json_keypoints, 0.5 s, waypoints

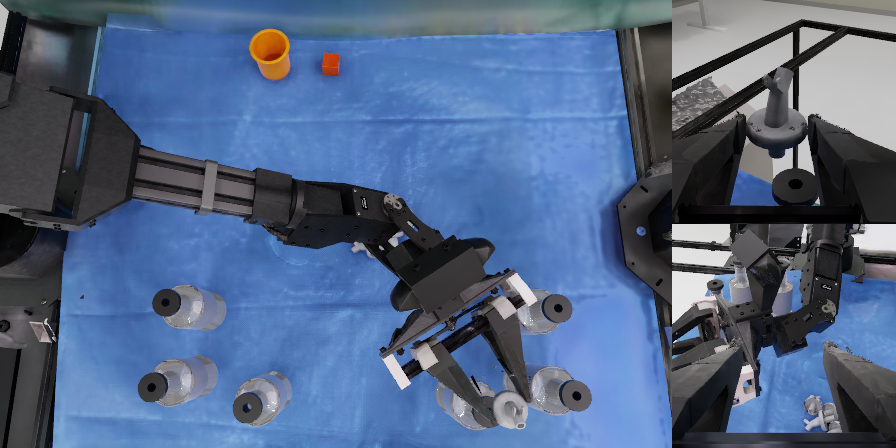R -40 -233 336, -13 98 -14, 99 14 1, 42. L -196 -135 207, -85 -53 0, -53 85 -3, 32. Camera -142 5 680, 24 4 -97, 1 -100 -4
{"right": {"points": [-24.1, -350.4, 352.9, -70.8, -236.9, 335.4, -9.1, -228.5, 336.2]}, "left": {"points": [-94.2, -71.0, 207.2, -209.5, -113.1, 206.1, -181.8, -156.9, 207.4]}}

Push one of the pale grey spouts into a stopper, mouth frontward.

{"right": {"points": [-24.1, -350.4, 352.9, -71.1, -236.9, 335.3, -8.8, -228.4, 336.2]}, "left": {"points": [-97.4, -68.6, 193.7, -204.7, -123.2, 192.1, -194.2, -140.2, 192.0]}}
